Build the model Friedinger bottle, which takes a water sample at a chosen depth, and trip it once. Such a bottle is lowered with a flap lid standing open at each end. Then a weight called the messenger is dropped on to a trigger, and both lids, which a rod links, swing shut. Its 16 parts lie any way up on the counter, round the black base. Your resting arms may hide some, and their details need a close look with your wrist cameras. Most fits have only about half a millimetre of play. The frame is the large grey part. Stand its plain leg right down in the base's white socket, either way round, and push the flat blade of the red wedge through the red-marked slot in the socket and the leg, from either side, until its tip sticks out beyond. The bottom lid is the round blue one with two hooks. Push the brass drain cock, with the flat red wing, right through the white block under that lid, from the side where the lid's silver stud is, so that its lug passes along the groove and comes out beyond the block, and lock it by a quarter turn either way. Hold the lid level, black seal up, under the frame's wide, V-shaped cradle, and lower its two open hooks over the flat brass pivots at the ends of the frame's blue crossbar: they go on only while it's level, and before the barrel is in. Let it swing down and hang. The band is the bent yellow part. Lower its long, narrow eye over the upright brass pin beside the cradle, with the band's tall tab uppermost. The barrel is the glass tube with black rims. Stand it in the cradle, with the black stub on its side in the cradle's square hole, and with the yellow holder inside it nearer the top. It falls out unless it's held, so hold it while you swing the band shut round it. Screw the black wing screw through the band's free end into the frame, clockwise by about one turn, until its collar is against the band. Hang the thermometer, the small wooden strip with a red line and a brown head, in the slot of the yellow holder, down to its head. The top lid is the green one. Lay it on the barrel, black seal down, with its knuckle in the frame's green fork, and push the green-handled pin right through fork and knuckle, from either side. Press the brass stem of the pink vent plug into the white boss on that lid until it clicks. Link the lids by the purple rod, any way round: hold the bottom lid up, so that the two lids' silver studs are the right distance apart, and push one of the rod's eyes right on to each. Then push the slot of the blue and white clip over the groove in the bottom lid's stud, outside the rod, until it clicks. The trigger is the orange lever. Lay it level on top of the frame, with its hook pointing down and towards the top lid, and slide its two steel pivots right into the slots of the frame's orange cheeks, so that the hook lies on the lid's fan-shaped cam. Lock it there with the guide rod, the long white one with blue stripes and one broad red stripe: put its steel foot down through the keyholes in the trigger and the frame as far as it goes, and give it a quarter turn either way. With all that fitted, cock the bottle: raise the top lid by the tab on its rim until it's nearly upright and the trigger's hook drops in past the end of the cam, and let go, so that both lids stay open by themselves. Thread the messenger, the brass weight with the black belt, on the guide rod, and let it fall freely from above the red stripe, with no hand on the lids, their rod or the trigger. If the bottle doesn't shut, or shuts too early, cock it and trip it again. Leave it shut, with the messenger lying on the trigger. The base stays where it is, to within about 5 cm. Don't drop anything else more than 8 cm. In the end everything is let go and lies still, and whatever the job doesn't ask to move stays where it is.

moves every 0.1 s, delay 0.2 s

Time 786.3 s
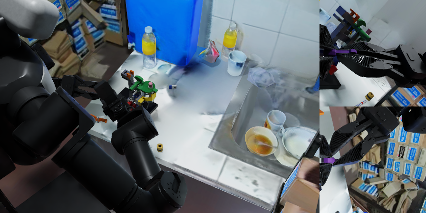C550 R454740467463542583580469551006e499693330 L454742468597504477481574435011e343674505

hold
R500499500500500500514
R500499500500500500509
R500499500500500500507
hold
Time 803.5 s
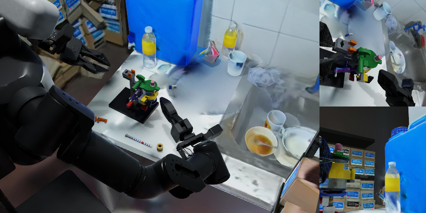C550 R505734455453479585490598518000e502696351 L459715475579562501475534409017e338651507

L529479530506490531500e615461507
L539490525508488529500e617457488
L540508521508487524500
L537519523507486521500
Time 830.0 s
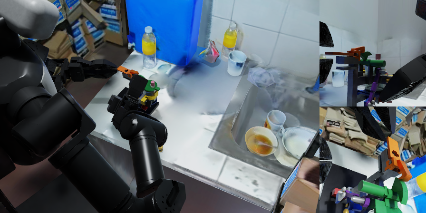C550 R466743456473557578588547496000e496691325 L462724482600498498502600500017e333673501

R532518458504472486520e507473485 L491501500
R531520459504470486508e504484492 L496501500
R532521465504468486500
R532524469504466485500
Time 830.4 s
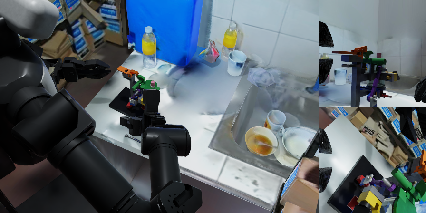C550 R477749438453558566588528538023e501680318 L458725482600498498502600500017e330671500

R529522482505466484500
R526522490506466484500
R519515499505475489500
R514512502502484493500
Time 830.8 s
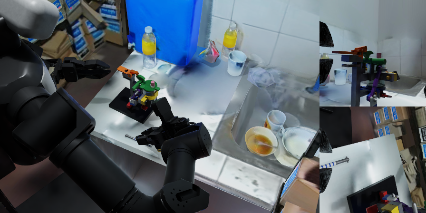C550 R486757428439566544564508576023e503681322 L458725482600498498502600500017e329671500

R507505502501492497500
R503501503
hold
hold
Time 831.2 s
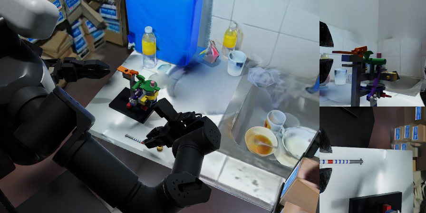C550 R491761428437570533547500588023e504686330 L458725482600498498502600500017e329671500

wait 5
R490510506
R481521511
R479521509
R485518505
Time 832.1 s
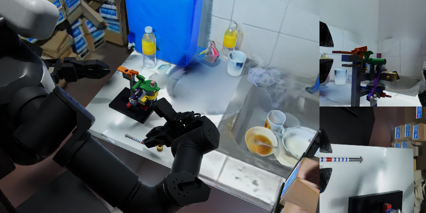C550 R489764430438570534547500588023e503688331 L458725482600498498502600500017e329671500

R492511503
R494507502
R498504501500501499477
R499503500500500499477
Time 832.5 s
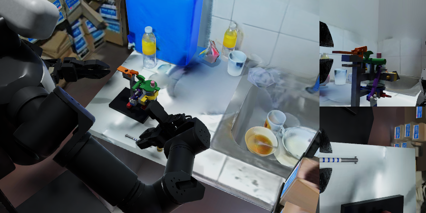C550 R483770433437570533547500588023e502691334 L458725482600498498502600500017e329671500

R499502498499500500484
R500502498499500500493
R500502498499500500493
R500502498500500500493
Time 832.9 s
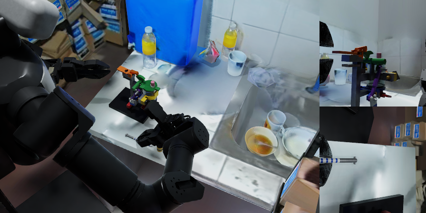C550 R483770433437570534547500588007e502692334 L458725482600498498502600500017e329671500

R500502498
R500502498
R501502498
R501502498
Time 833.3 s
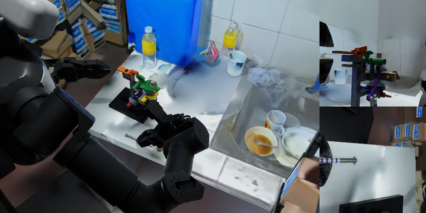C550 R483770433437570534547500588007e502691334 L458725482600498498502600500017e329670500

R501502498
R500502498
R500502498
R500502498
R500502498
R501493498 L503504504494499506500
R501483498 L507508508487497511500
R501469500501499499493 L512507513481496515500
R502462502503498498493 L515509514477495519500
R504462494515484492493 L517506517476495520500
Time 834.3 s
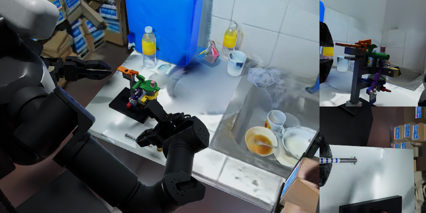C550 R483764432437571533547501588007e503689331 L460730485599515501485597480017e329668501

R505465485525471485493 L517505516476495519500
R508469484528469483493 L517505518477495518500
R507468489529468483493e501497499 L518508517476495519500
R505466506528469484493e502506514 L516504516483496514500
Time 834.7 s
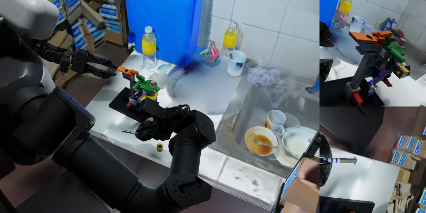C550 R483750427438571533511467594007e505684329 L465736490589546496460573445017e332665503

R501463520527471485493 L513499512490497508500
R498458534527472485493 L506500506495499504500e505506501
R497455541527472485493 L504498504e501506499
R495454545527472486493 L501501501
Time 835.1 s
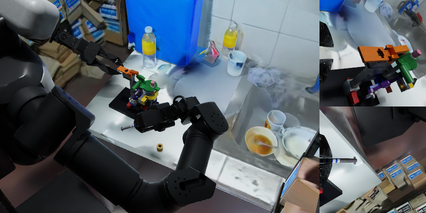C550 R482738430439572533467439573007e506685335 L469738494581558490452555431017e337665506

R496454545526472486493
R495454545526473485493
R496454544526473485493
R497470528516484492493
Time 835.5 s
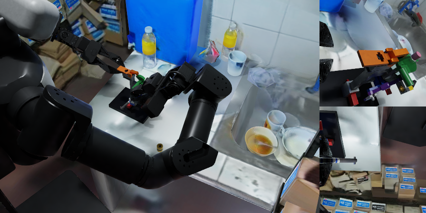C550 R480721446440572534432431525007e510684356 L469738494581558490452555431017e337667505

R501469528520477487493e522437516
R499460537527469483493e515445523
R497464546535459478493e512448517
R496468552542451474493e510452512
